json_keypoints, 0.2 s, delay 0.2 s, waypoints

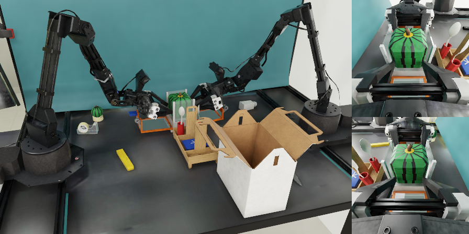R 205 -47 82, -5 95 -32, 100 5 -1, 60. L 200 53 81, 5 -94 -32, -100 -6 1, 60. Camera -811 277 627, 84 -21 -49, -24 -97 0
{"right": {"points": [211.1, -160.9, 120.0, 165.2, -49.4, 82.2, 244.7, -45.3, 81.4]}, "left": {"points": [193.3, 166.7, 119.6, 159.7, 50.9, 81.1, 239.8, 55.7, 80.3]}}

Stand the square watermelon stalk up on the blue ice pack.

{"right": {"points": [206.9, -152.4, 140.9, 161.4, -40.3, 103.2, 242.3, -36.6, 103.8]}, "left": {"points": [191.4, 159.7, 139.9, 155.4, 44.2, 102.4, 236.3, 47.5, 101.9]}}
